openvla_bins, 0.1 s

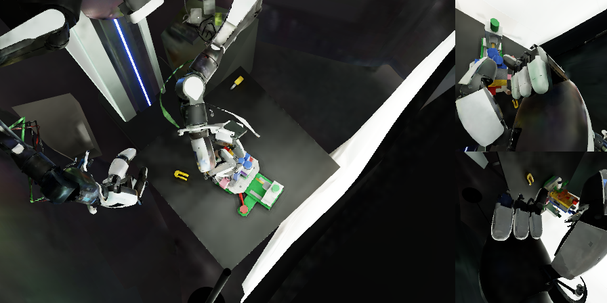R -249 31 1099, 72 -62 32, -30 -68 -67, 55, tips 35 114 71, 39 35 78, 22 74 5, 36 74 -9, 47 74 -25. L 35 24 1074, 55 21 81, -14 98 -16, 11, tips 43 -90 73, 42 -50 75, 28 -73 16, 41 -70 3, 56 -67 -11. Camera 1244, 0 -27 -96

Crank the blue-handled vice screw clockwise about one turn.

128 128 128 128 128 128 163 128 128 128 128 128 128 128 128 128 128 128 128 128 128 128 129 126 129 128 128 128 0 128 128 128 128 128 128 128 128 128 128 128 128 128 128 128
